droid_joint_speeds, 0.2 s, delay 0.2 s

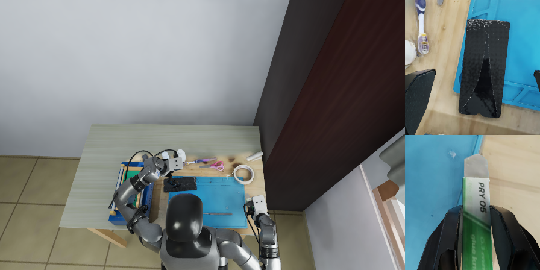R joints 32 -44 -52 -45 59 59 25, 179 -263 42, 71 22 -67, 26 -96 -4, 21. L joints -95 64 -51 -12 -33 71 -69, 289 76 125, 13 -48 -87, -98 -19 -4, 81. Camera -157 -50 1129, 55 1 -84, 1 -100 0

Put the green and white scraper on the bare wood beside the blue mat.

[0.06, 0.12, 0.07, 0.13, -0.18, -0.17, 0.06, 0.87, 0.00, 0.00, 0.00, 0.00, 0.00, 0.00, 0.00, 0.00]
